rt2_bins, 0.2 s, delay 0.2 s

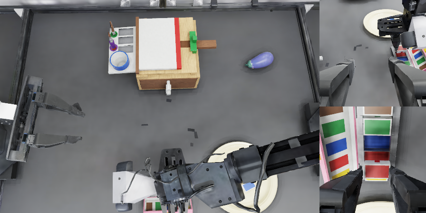R -110 -23 39, 0 -5 -100, 100 4 0, 29. L -3 167 215, -8 -95 -31, -100 9 -1, 40. Camera -116 8 679, 30 1 -95, -1 -100 -1

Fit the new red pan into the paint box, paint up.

0 128 128 128 128 128 128 157 128 128 128 128 128 128 92
